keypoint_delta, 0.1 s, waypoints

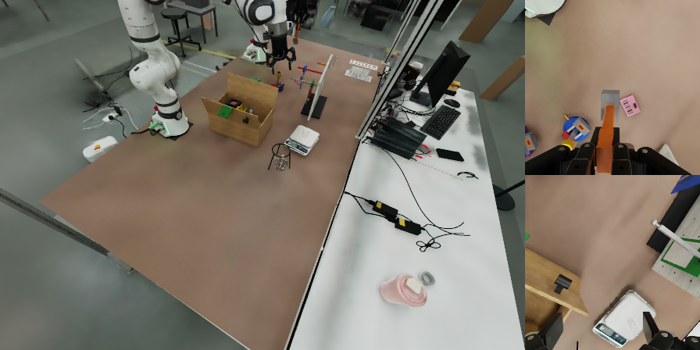R 140 558 1087, 23 97 -9, 96 -20 21, 88. L 276 532 1635, 2 100 -9, 99 0 12, 15. Camera 868, 5 81 59, 100 -7 0

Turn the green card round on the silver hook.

R609512530512491458471513551 L499501501487500497516500500
